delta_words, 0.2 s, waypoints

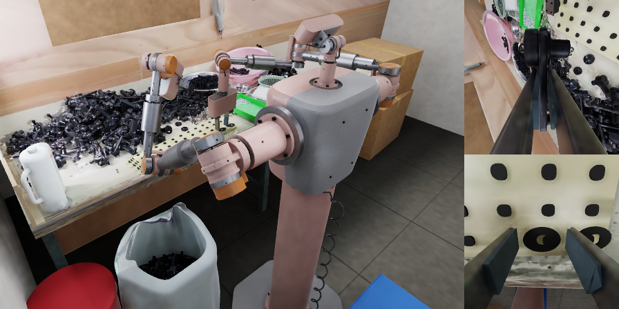R -47 704 1260, -6 99 9, 70 -2 71, 45. L -199 498 1203, 21 61 77, -29 79 -55, 6. Camera 740, 0 56 83, 100 0 0

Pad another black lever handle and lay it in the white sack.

R left 1 down 7 away 1 cw 1 tipright 1 open 1 L close 6
